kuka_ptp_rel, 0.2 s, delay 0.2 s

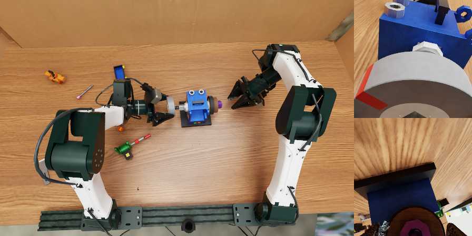R joints -6 142 118 -93 -41 74, 395 -189 90, -26 67 -69, -96 -10 27, 40. L joints -6 119 57 11 71 38, 381 57 90, 11 -96 -25, -97 -16 18, 80. Camera 62 39 785, 37 -2 -93, -3 -100 1

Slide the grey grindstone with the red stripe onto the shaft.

R: GRIP(40.7)
L: PTP_REL {A1 -0.25, A2 1.08, A3 1.70, A4 -2.32, A5 1.57, A6 -2.89}
L: GRIP(77.2)
